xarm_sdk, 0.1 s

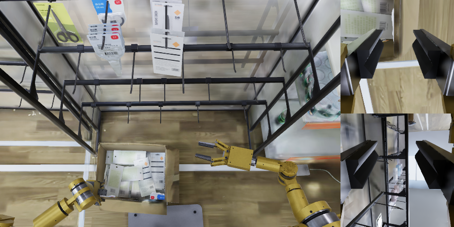R 368 -178 620, 30 93 -20, -95 32 2, 44. L 218 294 382, -2 -5 -100, -99 13 1, 34. Camera 68 -50 1909, 35 -1 -94, -5 -100 -1
right.set_servo_cartesian([368.3, -178.0, 619.6, 173.9, 78.2, -114.4])
right.set_gripper_position(407)
left.set_servo_cartesian([218.5, 294.2, 382.4, 179.2, -2.8, -97.3])
left.set_gripper_position(321)

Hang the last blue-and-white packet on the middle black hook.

right.set_servo_cartesian([368.3, -177.9, 619.5, 173.9, 78.2, -114.4])
right.set_gripper_position(418)
left.set_servo_cartesian([218.3, 294.0, 377.0, 179.1, -2.7, -97.4])
left.set_gripper_position(319)
